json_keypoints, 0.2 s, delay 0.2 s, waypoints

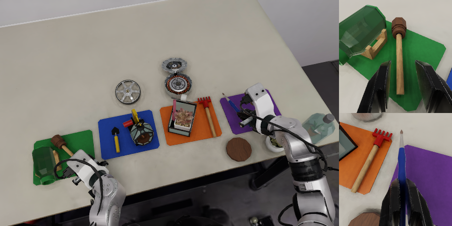R 372 -225 67, 72 27 -64, 34 -94 -1, 9. L 333 268 41, 72 56 -41, 61 -79 1, 30. Camera 68 60 712, 47 -10 -88, -20 -98 0
{"right": {"points": [285.8, -257.0, 143.6, 367.4, -211.3, 67.1, 377.1, -238.3, 66.7]}, "left": {"points": [245.9, 201.2, 90.7, 347.8, 248.1, 41.4, 317.2, 287.5, 40.9]}}

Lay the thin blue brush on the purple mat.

{"right": {"points": [295.6, -259.6, 112.0, 381.7, -225.8, 34.9, 387.0, -245.1, 34.9]}, "left": {"points": [246.1, 201.8, 92.1, 347.9, 248.0, 41.9, 317.4, 287.7, 41.5]}}
